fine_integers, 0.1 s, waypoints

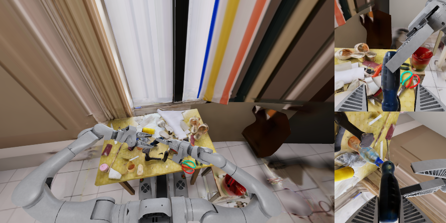R 410 -18 336, 57 76 -32, -33 57 75, 34. L 402 44 337, 10 -81 -58, -99 -13 1, 80. Camera -77 -61 1121, 69 -3 -72, -6 -100 -3
41035,-1806,33611,-88,21055,12000,3402,40244,4403,33665,17726,-15439,9036,8035

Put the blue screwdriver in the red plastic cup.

41032,-1843,33471,-49,21049,12081,1718,40170,5008,33379,17829,-15502,8979,8208
